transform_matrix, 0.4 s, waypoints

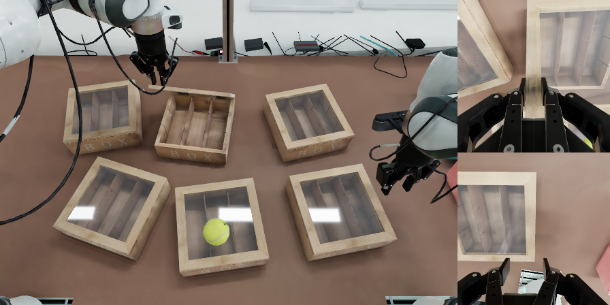R 297 -420 197, -28 -4 -96, 17 -99 0, 55. L 630 207 230, -10 4 -99, -17 -99 -2, 24. Camera -4 1 881, 51 0 -86, 0 -100 0
right matrix: 0.947 0.165 -0.277 0.297 0.160 -0.986 -0.043 -0.420 -0.280 -0.004 -0.960 0.197; gripper: 0.055
left matrix: 0.981 -0.170 -0.098 0.630 -0.167 -0.985 0.039 0.207 -0.103 -0.022 -0.994 0.230; gripper: 0.024

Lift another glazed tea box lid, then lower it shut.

right matrix: 0.978 0.207 0.038 0.460 0.207 -0.978 0.017 -0.401 0.041 -0.009 -0.999 0.181
left matrix: 0.969 -0.162 0.186 0.585 -0.164 -0.986 -0.003 0.217 0.184 -0.028 -0.983 0.195; gripper: 0.000
